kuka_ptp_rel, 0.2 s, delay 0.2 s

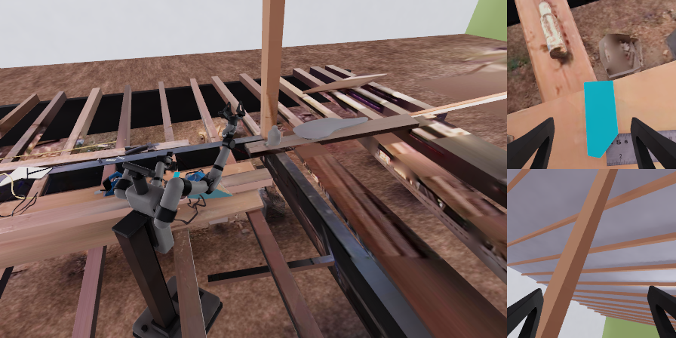R joints -48 -7 14 -83 -14 -17 -7, 686 -168 695, 57 15 81, -16 -94 28, 89. L joints -13 -2 25 -103 -2 76 2, 610 375 91, 58 26 -77, 41 -91 1, 64. Torso joints 708. Base. Camera -643 -937 1321, 73 35 -59, 44 -90 0

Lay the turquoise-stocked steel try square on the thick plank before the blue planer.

L: PTP_REL {A1 -2.81, A2 -0.54, A3 1.19, A4 6.71, A5 -0.44, A6 -2.46, A7 0.62}
L: GRIP(65.7)
